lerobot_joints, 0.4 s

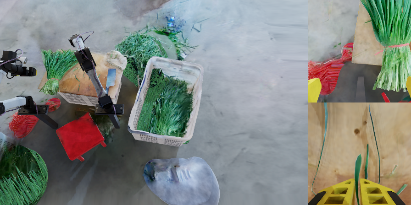R joints 27 130 112 -73 -2 26, 385 -75 433, -3 2 -100, 2 -100 -2, 4. L joints -5 52 58 -72 -2 -4, 192 270 564, 41 -1 -91, -1 -100 0, 94. Camera -612 -613 1703, 45 0 -89, 0 -100 0
{"right_j1.pos": 27.4, "right_j2.pos": 130.5, "right_j3.pos": 112.4, "right_j4.pos": -73.2, "right_j5.pos": -1.8, "right_j6.pos": 26.0, "right_grip.pos": 5, "left_j1.pos": -4.6, "left_j2.pos": 52.0, "left_j3.pos": 57.8, "left_j4.pos": -71.8, "left_j5.pos": -1.6, "left_j6.pos": -3.9, "left_grip.pos": 99}

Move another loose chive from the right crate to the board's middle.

{"right_j1.pos": 28.7, "right_j2.pos": 134.0, "right_j3.pos": 108.0, "right_j4.pos": -64.7, "right_j5.pos": -0.8, "right_j6.pos": 28.9, "right_grip.pos": 4, "left_j1.pos": -4.6, "left_j2.pos": 52.0, "left_j3.pos": 57.8, "left_j4.pos": -71.8, "left_j5.pos": -1.6, "left_j6.pos": -3.9, "left_grip.pos": 100}
